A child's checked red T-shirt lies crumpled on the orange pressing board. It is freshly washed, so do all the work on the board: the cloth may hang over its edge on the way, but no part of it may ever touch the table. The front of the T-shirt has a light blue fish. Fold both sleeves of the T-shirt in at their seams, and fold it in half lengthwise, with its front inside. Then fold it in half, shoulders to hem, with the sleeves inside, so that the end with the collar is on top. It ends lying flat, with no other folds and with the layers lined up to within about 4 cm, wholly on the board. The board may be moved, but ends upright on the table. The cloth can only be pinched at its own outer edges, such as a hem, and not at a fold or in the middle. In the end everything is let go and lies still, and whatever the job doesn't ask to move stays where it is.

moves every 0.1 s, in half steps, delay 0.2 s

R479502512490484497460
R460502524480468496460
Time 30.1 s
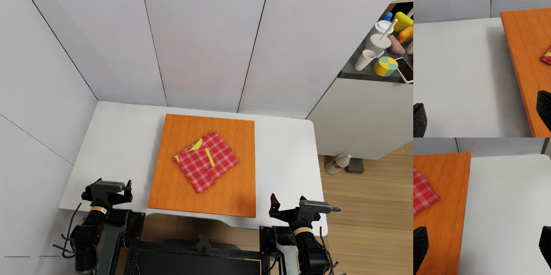C562 R579703298499552585599510495100 L423707312501554584600503497100

R429506540463444489460
R408502552457428486470
R393504564456420480483
R388506570458418478494
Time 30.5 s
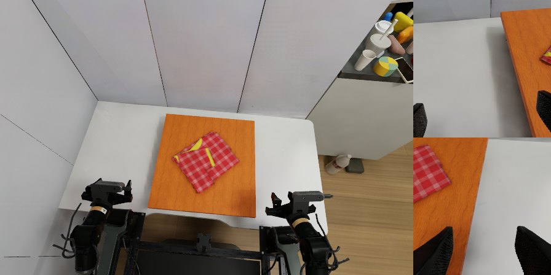C562 R572705302486566574599507512049 L423707312501554584600503497100

R380510575464418473500
R380516579469418469500
R372522579475418470500
R371526582479420472500
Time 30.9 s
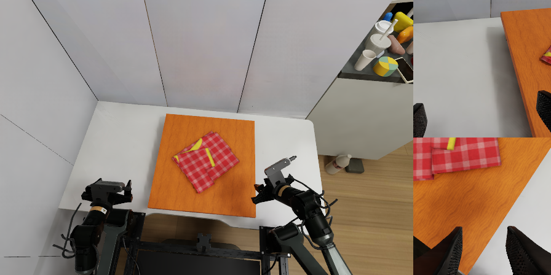C562 R557707310470584546587504549038 L423707312501554584600503497100

R370530580486424477500
R372536577490426479500
R374540571495428484500
R376542571499430486500
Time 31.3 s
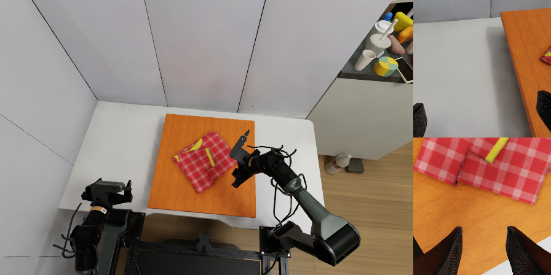C562 R534713326471594517553501585038 L423707312501554584600503497100

R378546569501432490500
R378548569505434494500
R377554567508436497500
R379558567510438501500
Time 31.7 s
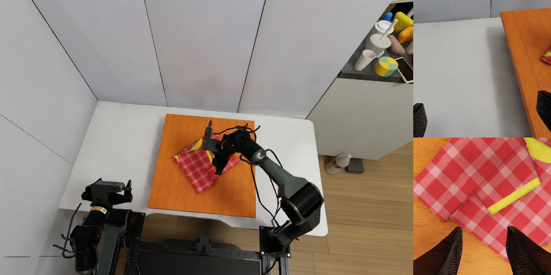C562 R513720339474596506517498598038 L423707312501554584600503497100

R393556558510446503500
R408554548510452503500
R431546534508462501500
R448538523506470501500
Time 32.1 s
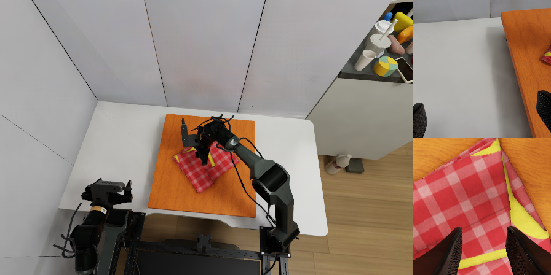C562 R494730352472596504486492599038 L423707312501554584600503497100

R469522509502482500500
R484510499500490500500
R492502495
R495498494
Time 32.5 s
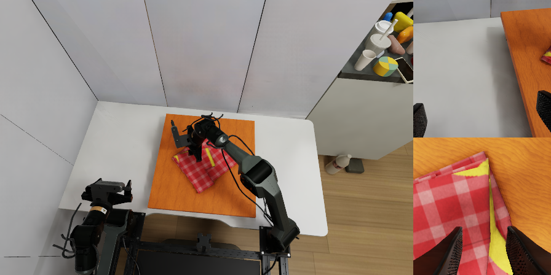C562 R487737356471596503472488595038 L423707312501554584600503497100

R495498494
R495500494
R495500494
R496500496
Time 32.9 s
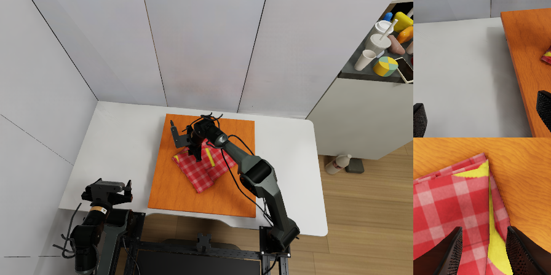C562 R487736356471596503471488595038 L423707312501554584600503497100

hold
hold
hold
hold
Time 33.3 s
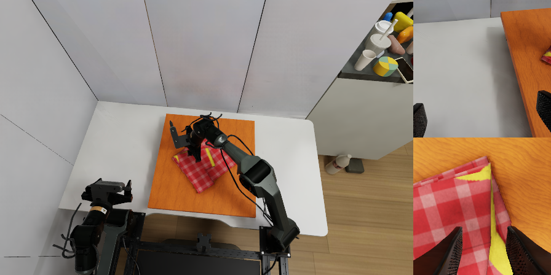C562 R486736356471596502470489595038 L423707312501554584600503497100

R498504502
R494508503498500500500
R492512505
R490512505496502498500
R490512505
R490512505
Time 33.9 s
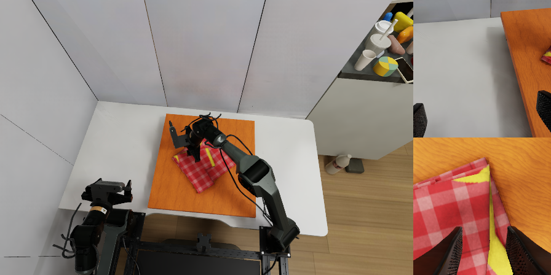C562 R485738356471596501470490595038 L423707312501554584600503497100

R494514503
R498516500
R500514500
R502518500
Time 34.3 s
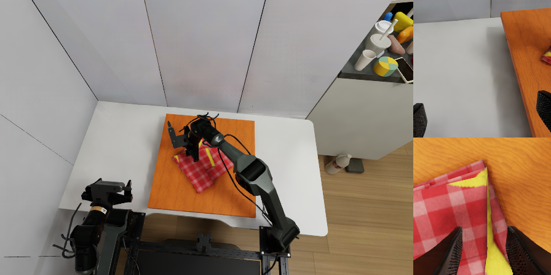C562 R484740357472596500469491595038 L423707312501554584600503497100

R500522500
R498520502
R498520502
R498520502
